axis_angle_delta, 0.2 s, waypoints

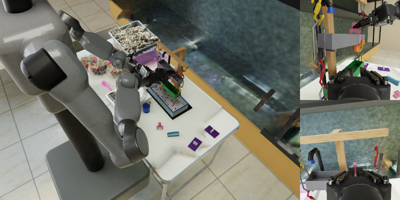R 556 -90 281, 96 3 -29, 0 -100 -8, 8. L 515 -17 169, 48 -86 -18, -88 -48 0, 21. Camera -15 -706 1059, 35 53 -77, 83 -55 0

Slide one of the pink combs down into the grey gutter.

right position: -0.3 0.2 -0.5; rotation: 0.17 -0.99 -0.02 1.4; gripper: 0.0
left rotation: 0.19 0.93 0.32 0.2; gripper: 2.0
